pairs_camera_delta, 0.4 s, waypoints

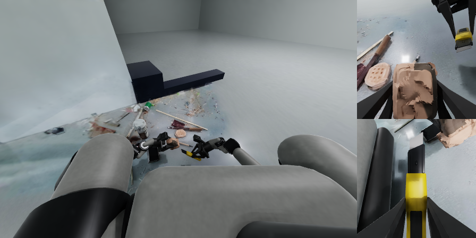R 93 228 639, -78 54 30, 6 -42 90, 29. L -46 163 683, 87 13 48, 19 81 -55, 52. Base. Camera 741, 0 -69 -72

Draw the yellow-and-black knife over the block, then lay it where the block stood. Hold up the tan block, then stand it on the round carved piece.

R: position x=+33 y=-9 z=+0 rotation rx=+9.1 ry=-2.6 rz=-10.5 grip=-29 | L: position x=+22 y=-31 z=+45 rotation rx=-7.4 ry=-12.5 rz=-3.1 grip=-41 | base forward=+0 left=+0 turn_left=+0.0
